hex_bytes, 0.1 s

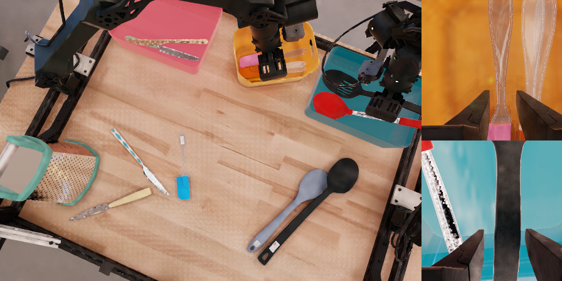R 441 636 208, 34 92 -21, 52 0 85, 29. L 158 658 336, 32 94 4, 11 0 -99, 19. Camera 700, 0 99 17, 100 0 0

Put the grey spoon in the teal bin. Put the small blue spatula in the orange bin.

7BA7E87557B584483EA0980482675A80980C7B7C28
